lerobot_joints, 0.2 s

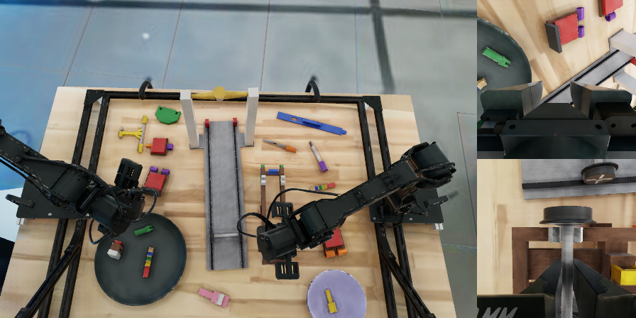R joints 24 100 71 -46 7 22, -136 -116 94, -1 26 -97, 100 0 0, 7. L joints -22 65 51 -65 -27 -2, -29 247 155, 31 -36 -88, 84 -32 43, 34. Camera -307 -1 1037, 40 -1 -92, 1 -100 2
{"right_j1.pos": 24.4, "right_j2.pos": 100.1, "right_j3.pos": 71.2, "right_j4.pos": -46.3, "right_j5.pos": 6.6, "right_j6.pos": 21.5, "right_grip.pos": 9, "left_j1.pos": -22.4, "left_j2.pos": 65.1, "left_j3.pos": 50.8, "left_j4.pos": -64.8, "left_j5.pos": -27.1, "left_j6.pos": -2.2, "left_grip.pos": 42}

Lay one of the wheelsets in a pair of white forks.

{"right_j1.pos": 24.4, "right_j2.pos": 100.6, "right_j3.pos": 70.4, "right_j4.pos": -45.1, "right_j5.pos": 6.6, "right_j6.pos": 21.6, "right_grip.pos": 0, "left_j1.pos": -22.4, "left_j2.pos": 65.1, "left_j3.pos": 50.8, "left_j4.pos": -64.8, "left_j5.pos": -27.1, "left_j6.pos": -2.2, "left_grip.pos": 42}
